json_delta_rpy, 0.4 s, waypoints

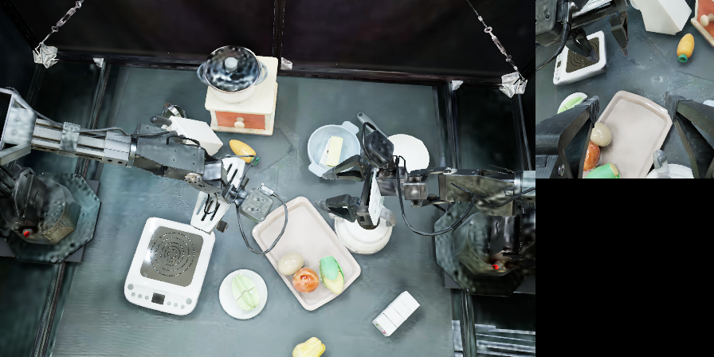R 47 -110 187, 8 90 -44, 92 -24 -32, 63. L 22 68 94, -4 -24 -97, 93 -36 5, 63. Camera -255 -20 983, 37 2 -93, 7 -100 1

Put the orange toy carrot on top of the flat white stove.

{"right": {"position": {"x": 0.0, "y": 0.1, "z": 0.2}}, "left": {"position": {"x": 108.3, "y": -12.6, "z": 2.2}, "rotation": {"roll": 19.9, "pitch": -10.3, "yaw": -20.6}}}
